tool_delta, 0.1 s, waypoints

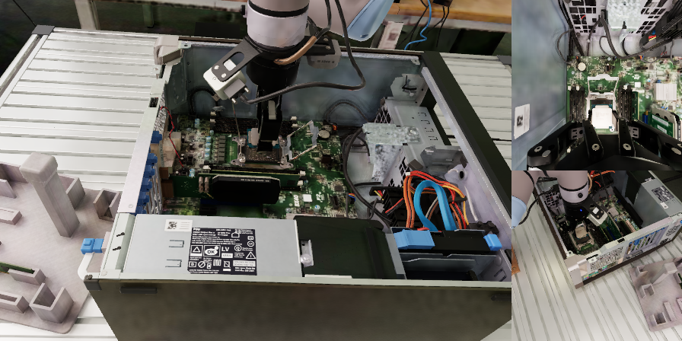R 49 430 478, 0 100 0, 3 0 -100, 44. Camera 492, 6 73 68, 100 -8 0

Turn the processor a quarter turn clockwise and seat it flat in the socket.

R500500508500500499459
